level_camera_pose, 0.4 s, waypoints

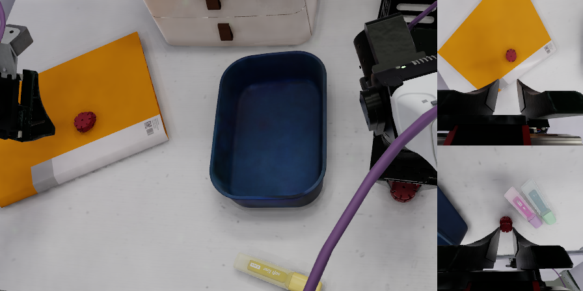R 67 651 275, 7 97 24, 97 0 -25, 30. L -457 580 404, 21 84 51, 93 -1 -37, 42. Camera 689, -24 85 47, 96 27 0
R517663319507597524597500475030 L386645351521584551593499463042

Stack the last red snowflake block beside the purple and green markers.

R516664320507597525597499475019 L386645351521584551593499463041
